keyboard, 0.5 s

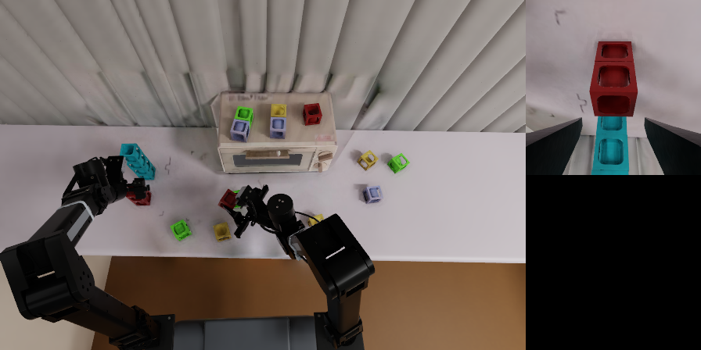R -92 821 281, -86 28 43, -48 -13 -87, 44. L -406 848 340, 0 86 50, -100 2 -3, 63. Camera 960, 0 91 41, 100 0 0

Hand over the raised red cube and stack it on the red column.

R> x20 L> d57 r27 s15 k5 e4 l16 z20
